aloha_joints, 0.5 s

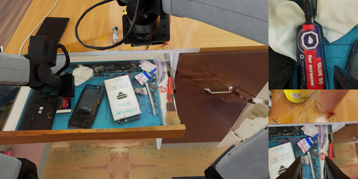R joints 36 85 76 -51 26 30, 336 -68 218, 62 -10 -78, -5 -100 9, 28. L joints -5 86 35 -11 -3 -6, 318 201 32, 48 2 -88, 3 -100 0, 51. Camera -92 -30 545, 62 0 -79, -3 -100 -2
[-0.093, 1.498, 0.612, -0.183, -0.060, -0.106, 0.52, 0.626, 1.487, 1.319, -0.886, 0.455, 0.527, 0.29]

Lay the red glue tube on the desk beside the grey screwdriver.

[-0.089, 1.521, 0.574, -0.121, -0.058, -0.102, 0.51, 0.177, 1.154, 1.191, -1.034, 0.117, 0.134, 0.29]
